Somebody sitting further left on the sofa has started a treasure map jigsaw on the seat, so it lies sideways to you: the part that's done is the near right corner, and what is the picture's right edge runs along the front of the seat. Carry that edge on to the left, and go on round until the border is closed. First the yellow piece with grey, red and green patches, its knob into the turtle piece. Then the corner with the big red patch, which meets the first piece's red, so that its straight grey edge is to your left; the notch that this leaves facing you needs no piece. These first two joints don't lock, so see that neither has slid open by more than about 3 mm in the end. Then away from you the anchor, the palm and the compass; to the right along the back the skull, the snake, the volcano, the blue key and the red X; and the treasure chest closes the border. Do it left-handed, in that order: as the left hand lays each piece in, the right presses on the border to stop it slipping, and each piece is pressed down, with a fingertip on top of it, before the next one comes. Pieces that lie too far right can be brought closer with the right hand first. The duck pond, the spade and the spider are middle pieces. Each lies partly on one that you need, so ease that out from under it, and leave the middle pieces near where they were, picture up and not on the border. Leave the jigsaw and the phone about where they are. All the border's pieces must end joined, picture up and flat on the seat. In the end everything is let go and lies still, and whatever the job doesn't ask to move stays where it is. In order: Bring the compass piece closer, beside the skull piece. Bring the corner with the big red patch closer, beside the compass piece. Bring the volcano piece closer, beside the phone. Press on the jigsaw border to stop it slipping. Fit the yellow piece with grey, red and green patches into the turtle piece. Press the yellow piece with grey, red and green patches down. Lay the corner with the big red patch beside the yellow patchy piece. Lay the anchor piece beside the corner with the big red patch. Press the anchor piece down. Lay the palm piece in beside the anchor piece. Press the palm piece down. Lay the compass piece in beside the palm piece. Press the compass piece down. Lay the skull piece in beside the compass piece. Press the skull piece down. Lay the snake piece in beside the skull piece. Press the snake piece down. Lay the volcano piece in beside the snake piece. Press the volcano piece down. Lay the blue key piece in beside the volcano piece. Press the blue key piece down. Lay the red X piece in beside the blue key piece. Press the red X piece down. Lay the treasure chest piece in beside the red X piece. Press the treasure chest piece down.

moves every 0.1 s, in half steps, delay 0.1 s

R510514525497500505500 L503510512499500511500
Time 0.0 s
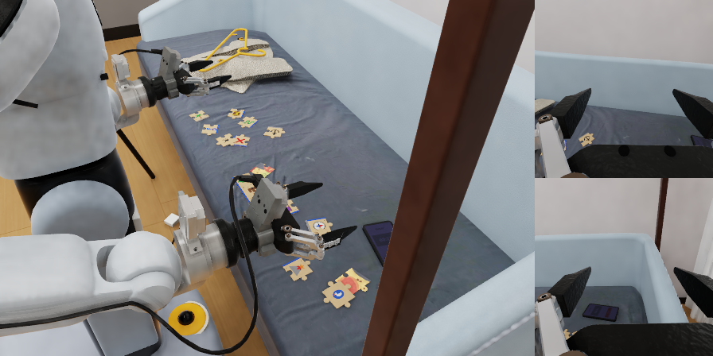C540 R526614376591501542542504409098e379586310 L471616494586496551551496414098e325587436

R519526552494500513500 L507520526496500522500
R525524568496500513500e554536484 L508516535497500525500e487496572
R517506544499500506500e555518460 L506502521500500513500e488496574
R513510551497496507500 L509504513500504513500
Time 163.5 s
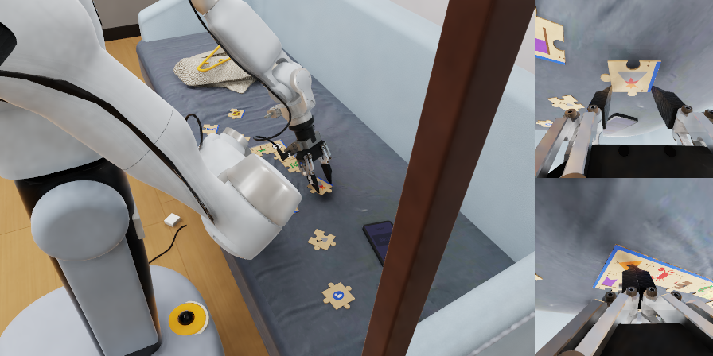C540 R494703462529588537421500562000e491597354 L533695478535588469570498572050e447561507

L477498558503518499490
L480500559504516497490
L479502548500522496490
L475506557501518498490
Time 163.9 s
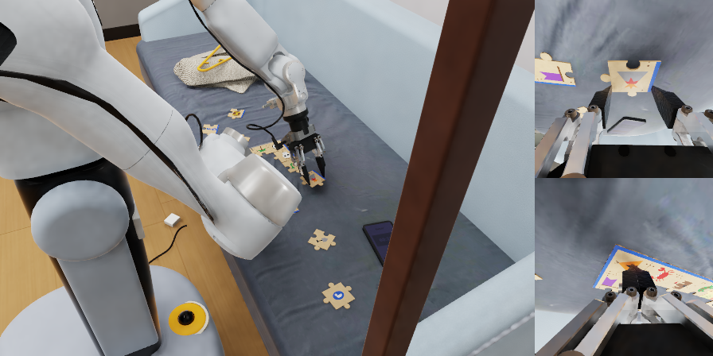C540 R494703462529588537421500562000e491597354 L528695485531588463580497559050e446561508

L481514549503512499490
L488514534502510496490
L490516524501508498490
L492514521501506498490
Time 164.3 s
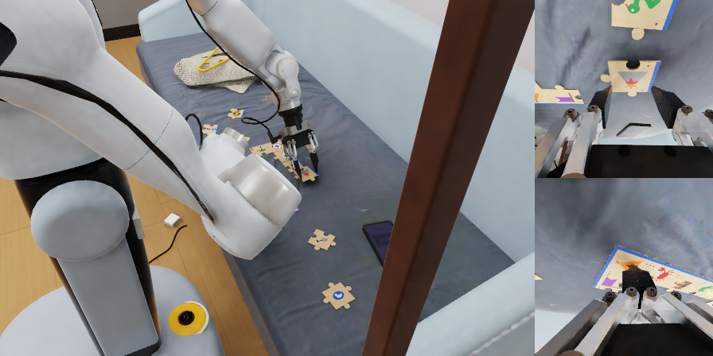C540 R494703462529588537421500562000e491597354 L523697493528587460586496551050e444564508

L498510519501506498490
L495508515503506499490
L497508516503504499490
L497506514501504498490
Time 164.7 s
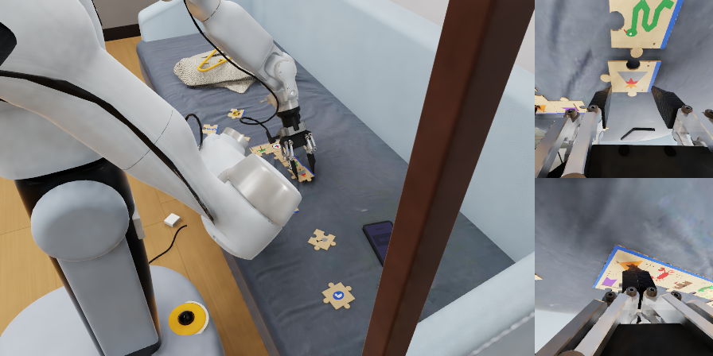C540 R494703462529588537421500562000e491597354 L522700495527587459588495548050e444567506

L497506514501504498490
L502502510
L502500505
L503498504
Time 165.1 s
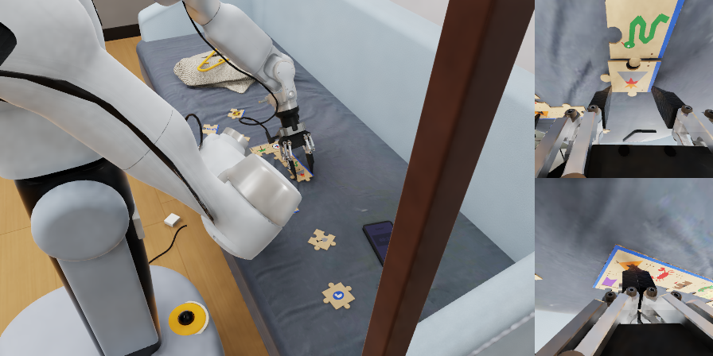C540 R494703462529588537421500562000e491597354 L521701497527587459589494546050e444569505

L503498504
L503498504
L503498504
L503498504
L503498504
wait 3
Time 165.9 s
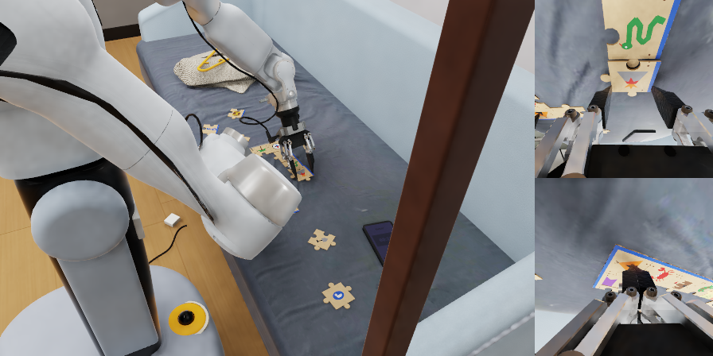C540 R494703462529588537421500562000e491597354 L521701497527587459589494546050e444569504

hold
L501498498500504500490
L500498496500508500490
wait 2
L496504498
